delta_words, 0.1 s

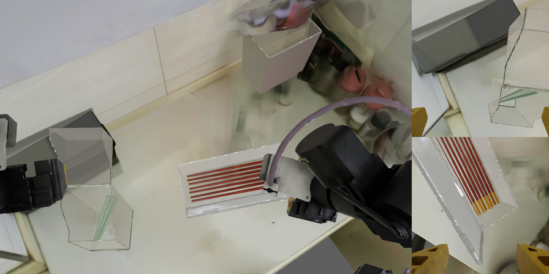R 162 571 181, -21 90 39, 25 -34 91, 57. L -288 505 163, -8 89 45, 99 1 15, 94. Camera 806, 0 91 43, 100 0 0

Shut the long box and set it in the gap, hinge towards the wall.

R left 24 down 14 near 14 tipaway 2 ccw 11 tipright 4 close 1
